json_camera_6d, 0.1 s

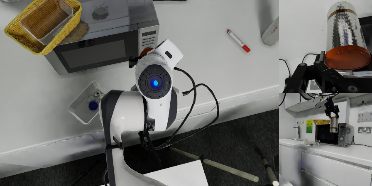R 37 -113 859, 1 -26 96, -100 -2 0, 76. Camera 1050, 0 -32 -95
{"arm": {"position": [0.037, -0.113, 0.859], "rotation": [-0.018, 0.964, 0.264, -1.000, -0.020, 0.004], "gripper": 0.076}}

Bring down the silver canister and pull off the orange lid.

{"arm": {"position": [0.043, -0.102, 0.888], "rotation": [-0.028, 0.959, 0.280, -0.999, -0.034, 0.016], "gripper": 0.060}}
